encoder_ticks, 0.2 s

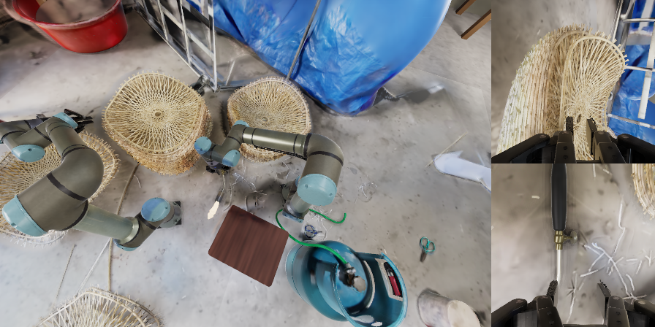R joints 145 -81 106 -101 -94 -123, 168 43 148, -9 -25 -96, -1 -97 25, 46. L joints 129 -77 98 -112 -147 170, 490 678 312, 54 -64 -55, 48 -30 82, 17. Camera -199 73 1164, 36 -15 -92, -19 -98 9
3692,1131,3254,900,979,648,46,3520,1168,3158,779,379,3977,17

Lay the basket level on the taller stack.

3692,1125,3248,909,979,648,46,3522,1166,3154,787,378,3980,17
